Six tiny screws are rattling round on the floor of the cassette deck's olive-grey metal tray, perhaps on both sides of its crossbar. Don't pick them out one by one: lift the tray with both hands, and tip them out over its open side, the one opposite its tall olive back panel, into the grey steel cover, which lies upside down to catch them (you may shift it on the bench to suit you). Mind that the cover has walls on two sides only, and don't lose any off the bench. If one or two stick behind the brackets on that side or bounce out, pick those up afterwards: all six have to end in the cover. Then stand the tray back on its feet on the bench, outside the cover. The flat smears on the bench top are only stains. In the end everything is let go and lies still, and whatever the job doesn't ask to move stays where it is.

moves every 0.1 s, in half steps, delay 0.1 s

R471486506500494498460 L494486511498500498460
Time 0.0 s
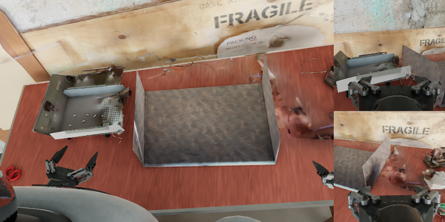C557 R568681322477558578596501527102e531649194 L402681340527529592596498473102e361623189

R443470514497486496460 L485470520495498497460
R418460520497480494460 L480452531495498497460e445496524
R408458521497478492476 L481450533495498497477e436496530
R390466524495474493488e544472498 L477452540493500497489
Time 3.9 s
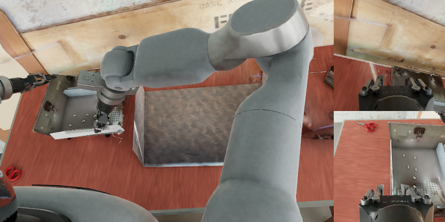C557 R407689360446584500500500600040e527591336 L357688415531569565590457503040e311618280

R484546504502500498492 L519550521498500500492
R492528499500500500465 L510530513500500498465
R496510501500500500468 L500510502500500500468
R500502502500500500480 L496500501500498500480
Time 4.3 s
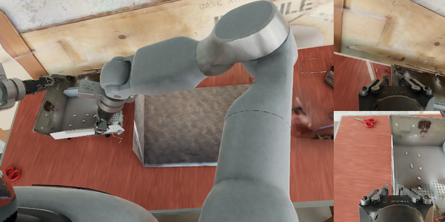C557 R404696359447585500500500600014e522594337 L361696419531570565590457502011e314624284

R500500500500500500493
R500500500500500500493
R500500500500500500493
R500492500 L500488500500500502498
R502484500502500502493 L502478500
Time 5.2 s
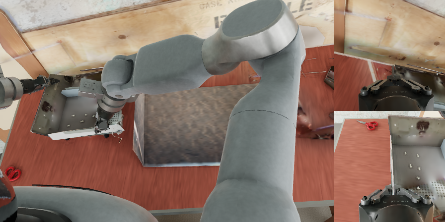C557 R405692358445583501500499600007e525592336 L360691416528571564592460503002e311617283

R499466506503502506493 L506444511507500503498
R497482507e502484500 L504464512
R497490507e496486501 L504476512
R497490507 L502476512
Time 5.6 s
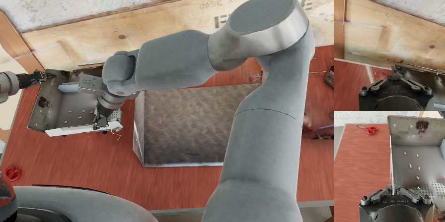C557 R405688358443582502500498600007e527589335 L361686416527571565593463503002e310614283

R497490507 L502476512
R497492505 L501480510
R496494503 L503486508
R498496502 L503490506
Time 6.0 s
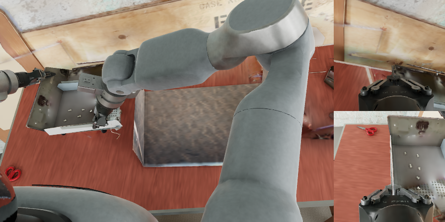C557 R405687359443582503501497600007e527588335 L361684417527570566593463502002e310613283

L503494504
L502496502
hold
hold
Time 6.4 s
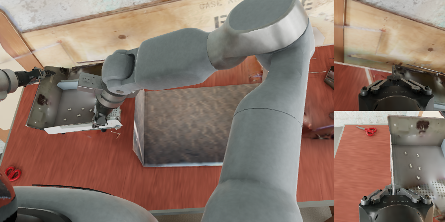C557 R405687359443582503501497600007e528588335 L361683418527570566593462502002e310613283

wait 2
R502478498 L506476501
R504456497500502502493 L510452501500502502498
R508436499 L517428504503506504498
R510430497503504504493 L521422503503506504498
R521424493503504504493 L535416501501506504498
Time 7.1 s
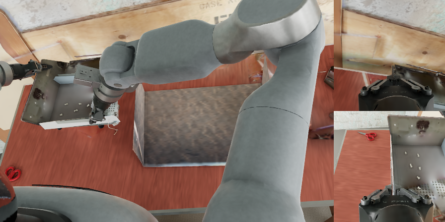C557 R406678359441581504502497600007e531583334 L363673418527570566593463500002e310611284

R529420492503504506493e541438474 L544412500501506504498e501482518
R545424491503506506493e551430464 L561414499503506506498e506492527
R559430487503504504493 L572422496501506506498
R576448483500504502493 L592444493501508506498
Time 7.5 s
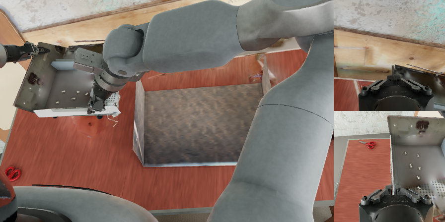C557 R413662358438578507507496600007e541573328 L373655418527570566594467497002e311609288

R587460483501506504493 L602452493501508506498
R596480482501504504493e581470430 L609472488501508504499e531520560
R600492481503504504493e578476426 L611484488501506504499
R604504481 L615498487501506504498
